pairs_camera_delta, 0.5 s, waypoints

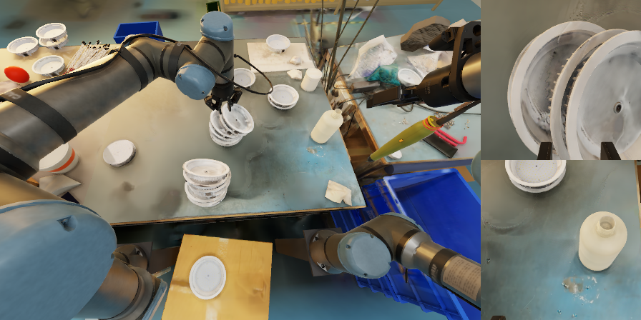R 387 -153 463, -10 -7 99, 99 -6 9, 87. L -63 -201 675, -3 31 95, 93 -34 14, 35. Camera 766, 4 -42 -91

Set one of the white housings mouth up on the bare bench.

L: position x=-4 y=+16 z=+55 rotation rx=+0.0 ry=+0.1 rz=+0.0 grip=-1
